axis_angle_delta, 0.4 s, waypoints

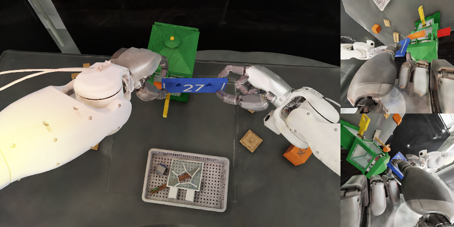R 524 -100 253, 0 88 -48, -100 1 0, 8, tips -43 -85 194, -41 -100 193, -25 -77 96, -5 -80 91, 13 -87 82. L 522 34 287, 3 -34 -94, 100 6 1, 29, tips -46 76 196, -44 113 195, -25 77 98, -4 79 93, 14 85 83. Camera 237 13 950, 30 0 -95, 1 -100 0

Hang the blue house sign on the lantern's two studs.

right position: 0.0 0.0 0.0; rotation: 0.91 0.04 -0.41 0.1; gripper: 0.0; thumb: 0.0 0.0 0.0; ring: 0.0 0.0 0.0
left position: 0.0 2.0 2.4; rotation: 0.53 -0.13 -0.84 0.1; gripper: 3.2; thumb: 0.0 0.1 0.0; index: 0.0 -0.1 0.0; middle: 0.0 0.0 0.0; ring: 0.0 0.0 0.0
